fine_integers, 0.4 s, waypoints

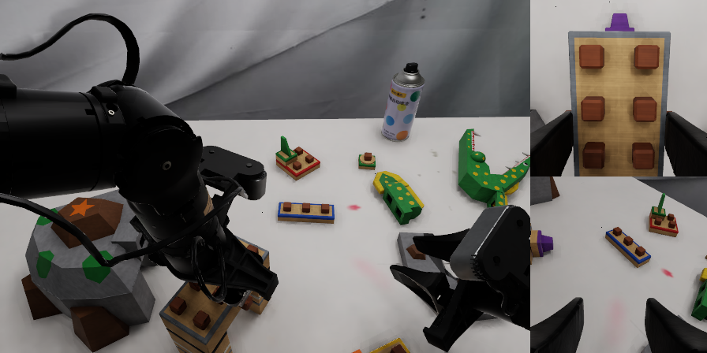R 270 -175 104, 67 57 -48, 70 -70 13, 44. L 242 57 118, 15 -7 -99, -51 -86 -1, 63. Camera 27 -15 471, 73 4 -68, 0 -100 -5
26959,-17465,10366,-22535,-10391,-14213,4360,24170,5735,11838,29924,-8142,2551,6320

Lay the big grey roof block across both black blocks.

26975,-17475,10391,-22541,-10380,-14223,4436,24251,5746,12152,29868,-8125,2836,5148
